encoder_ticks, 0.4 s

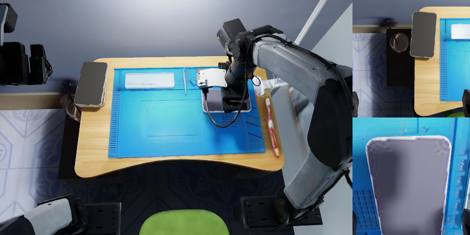R joints 20 108 79 -59 -3 -69, 326 -145 55, 0 5 -100, 100 -2 0, 98. L joints 13 77 97 -85 7 11, 270 313 296, 44 -1 -90, 1 -100 2, 98. Camera -10 40 723, 37 -5 -93, -4 -100 3
2273,3275,2941,1371,2018,1264,98,2200,2924,3156,1082,2123,2173,98

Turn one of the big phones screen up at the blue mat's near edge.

2276,3292,2920,1400,2016,1266,98,2200,2924,3156,1082,2123,2173,98
